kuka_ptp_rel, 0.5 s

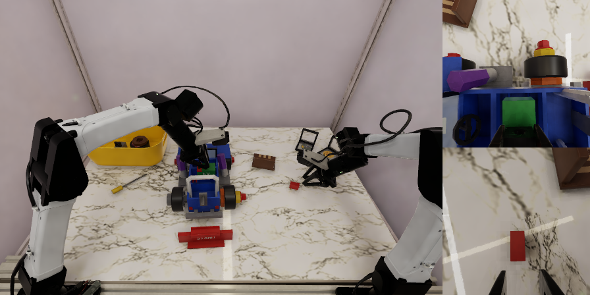R joints -1 103 64 -39 -38 -70, 354 -307 61, 19 61 -77, 95 -30 0, 28. L joints -40 120 114 -62 22 44, 340 46 158, 3 -49 -87, -100 -6 0, 26. Camera -161 -1 647, 76 0 -65, 0 -100 1

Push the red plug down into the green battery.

R: GRIP(28.3)
L: PTP_REL {A1 0.00, A2 -0.84, A3 -5.83, A4 5.33, A5 0.38, A6 -0.03}
L: GRIP(0.0)
